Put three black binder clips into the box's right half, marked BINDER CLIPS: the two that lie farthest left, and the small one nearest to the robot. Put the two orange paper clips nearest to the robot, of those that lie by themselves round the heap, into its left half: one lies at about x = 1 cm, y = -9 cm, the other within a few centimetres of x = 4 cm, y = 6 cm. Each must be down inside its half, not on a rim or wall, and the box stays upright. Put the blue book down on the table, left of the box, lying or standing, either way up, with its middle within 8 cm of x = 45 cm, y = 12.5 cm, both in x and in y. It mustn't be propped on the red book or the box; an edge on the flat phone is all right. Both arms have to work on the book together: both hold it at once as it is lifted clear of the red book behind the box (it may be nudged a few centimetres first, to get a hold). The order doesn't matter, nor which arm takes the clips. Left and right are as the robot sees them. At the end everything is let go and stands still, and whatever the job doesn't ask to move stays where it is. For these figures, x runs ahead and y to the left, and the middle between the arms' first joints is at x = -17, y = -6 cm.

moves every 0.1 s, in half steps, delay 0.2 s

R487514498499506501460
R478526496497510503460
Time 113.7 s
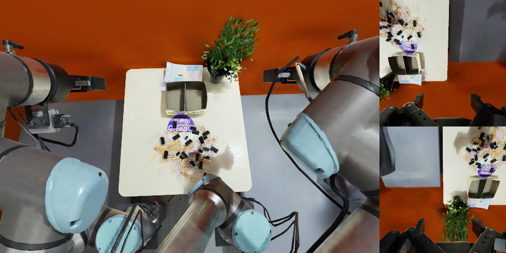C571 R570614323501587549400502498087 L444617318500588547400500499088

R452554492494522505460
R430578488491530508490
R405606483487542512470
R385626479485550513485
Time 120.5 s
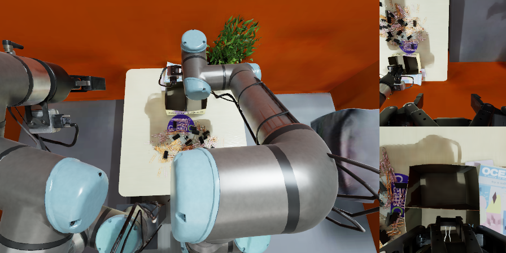C571 R513704358500600500498500600031 L444617318500588547400500499088

R503540500500502500509
R503522500500502500509
R501512499500502500509
R501506499500500500507
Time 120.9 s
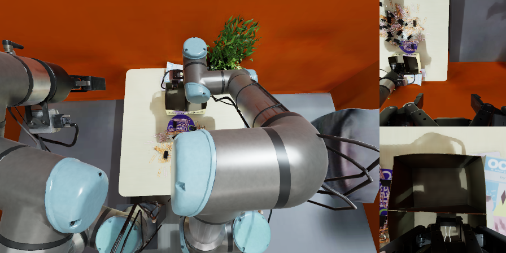C571 R514713359500600500499500600032 L444617318500588547400500499088

R501504499
hold
hold
hold
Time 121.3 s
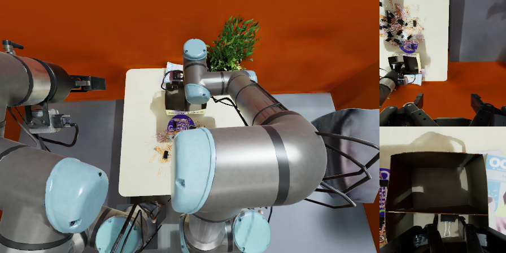C571 R514714359500600500499500600040 L444617318500588547400500499088

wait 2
R500482500
R500464500
R499426496
R497394494
R480396451500504500500
R463410410500506500500
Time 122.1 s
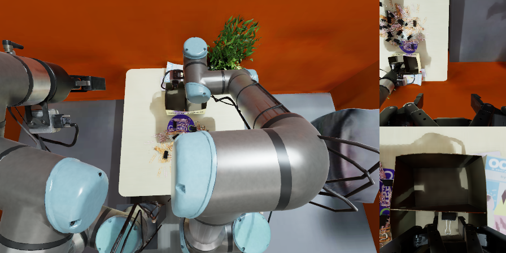C571 R514710358500600500499500600040 L444617318500588547400500499088

R445438367500510500500
R434464333500512500500
R427484316500512500505
R424498307500514500505
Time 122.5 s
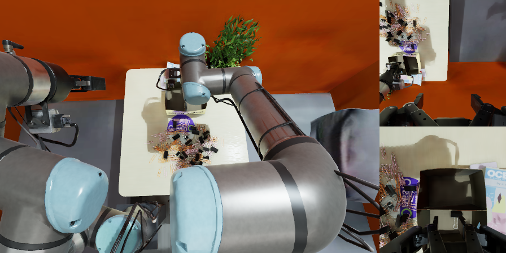C571 R510699349500600500501500600040 L444617318500588547400500499088

R423508303501514499505
R423514303501514499505
R427526308501514499500
R430534313500512500500
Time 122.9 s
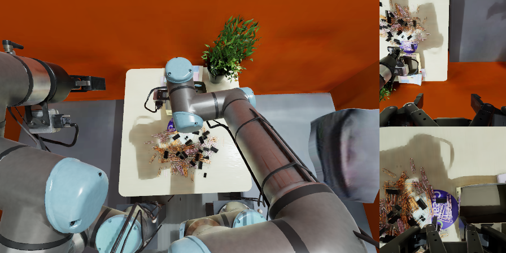C571 R500699324500600499507501600045 L444617318500588547400500499088

R438548335500512500500
R444560357500510500500
R458558390500508500500
R468554419500508500500
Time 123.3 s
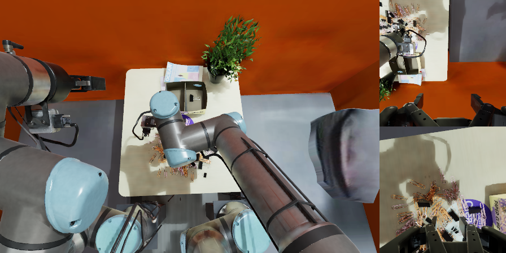C571 R493703304500600500512500599045 L444617318500588547400500499088

R480538448
R488526468
R492514483
R495508491
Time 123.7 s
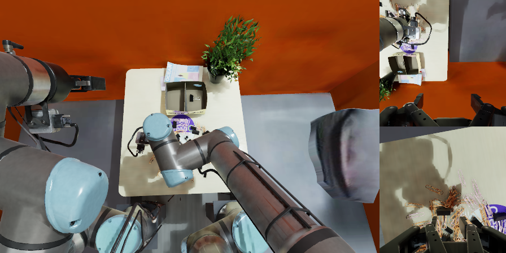C571 R488709294501600500515500599045 L444617318500588547400500499088

R497504497
hold
hold
hold
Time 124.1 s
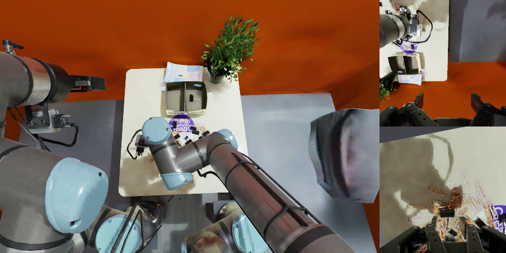C571 R488710292501600499516500599045 L444617318500588547400500499088

hold
R494510500
R487520501
R487528501
R489534502
R493534501
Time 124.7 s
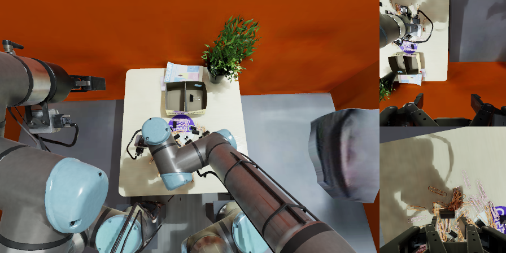C571 R487712292500600500516500599045 L444617318500588547400500499088

R496534501
R499526501
R500520500
R500512500501500501460
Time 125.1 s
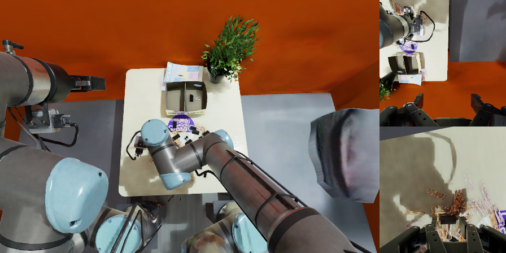C571 R486716292500600500516500599045 L444617318500588547400500499088

R500508500501500501460
R500504500501500501460
hold
R501500501500500500468
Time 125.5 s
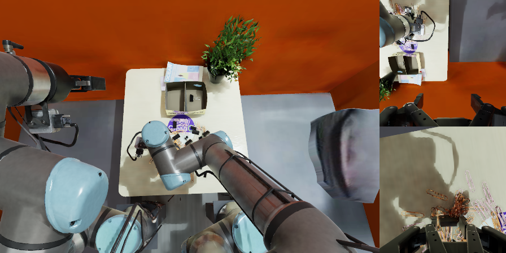C571 R486718292500600500516500599039 L444617318500588547400500499088

R501500501500500500469
R501500501500500500469
R503482503500500500469
R501462504
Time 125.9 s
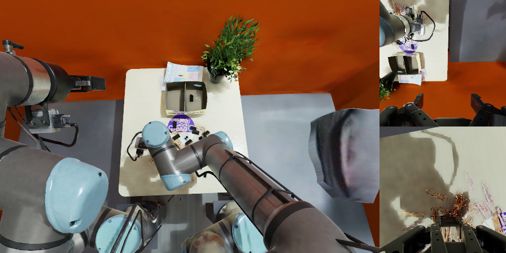C571 R486718292500600500516500599031 L444617318500588547400500499088

R507430523
R513400542500498500490
R536400586500494500490
R558406625500490500490
R576420657500486500490
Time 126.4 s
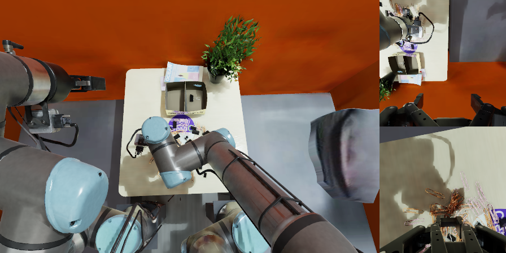C571 R487710295500600500515500599031 L444617318500588547400500499088

R588430676500484500490
R594444689500482500490
R600454695500482500490
R598468697501482499490
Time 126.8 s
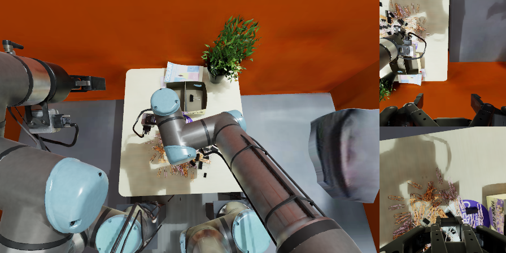C571 R495701312500600500511500599031 L444617318500588547400500499088

R598478697501484499490
R584510669501486499490
R573536641500488500490
R550568598500492500490
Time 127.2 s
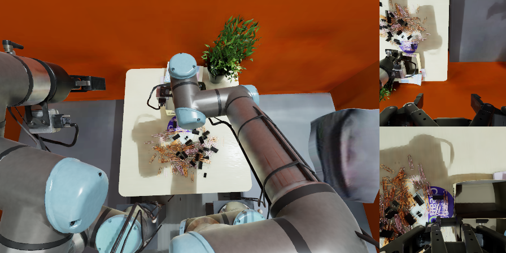C571 R506697335500600500503500600031 L444617318500588547400500499088

R531592561
R517592533
R508586517
R503564506500500500514
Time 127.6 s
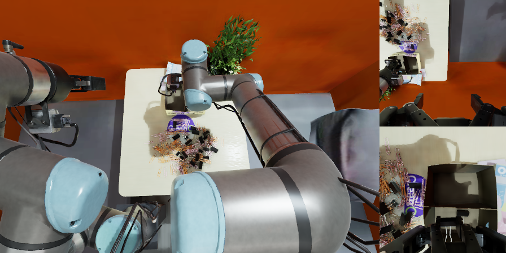C571 R513704348500600500499500600031 L444617318500588547400500499088

R501542501500500500509
R500522500500500500509
R500512500500500500509
R500504500500500500507
